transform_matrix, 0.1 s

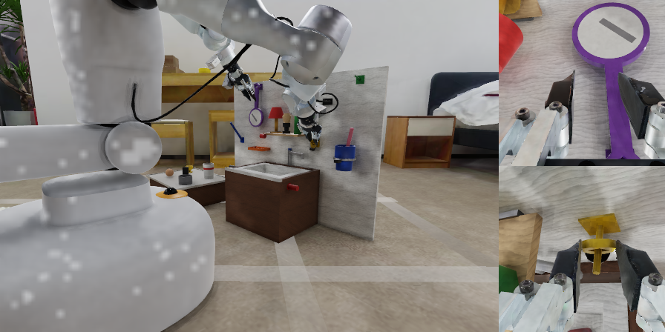R 654 -107 343, 69 32 -65, 12 -93 -34, 24. L 582 182 519, 64 -1 -77, 3 100 2, 33. Camera -212 -768 448, 62 76 -18, 77 -63 0
right matrix: 0.711 0.118 0.694 0.654 -0.158 -0.934 0.321 -0.107 0.685 -0.338 -0.645 0.343; gripper: 0.024
left matrix: -0.767 0.034 0.640 0.582 0.037 0.999 -0.008 0.182 -0.640 0.018 -0.768 0.519; gripper: 0.033

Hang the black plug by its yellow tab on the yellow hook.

right matrix: 0.715 0.116 0.689 0.643 -0.162 -0.932 0.325 -0.110 0.680 -0.343 -0.648 0.349; gripper: 0.037
left matrix: -0.767 0.139 0.626 0.570 0.127 0.990 -0.065 0.167 -0.629 0.030 -0.777 0.488; gripper: 0.041
